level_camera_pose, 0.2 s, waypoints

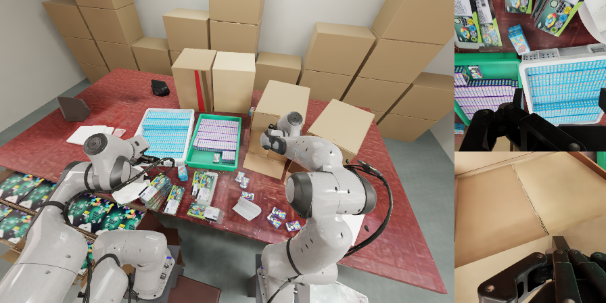R 318 772 790, 3 82 56, -82 -30 49, 0. L -363 684 499, 2 88 47, -99 -3 11, 88. Camera 1078, 2 77 64, 100 -2 0
R579693448503582556418470549000 L409671375502588547401497511088

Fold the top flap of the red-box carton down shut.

R582694450505583556418471550000
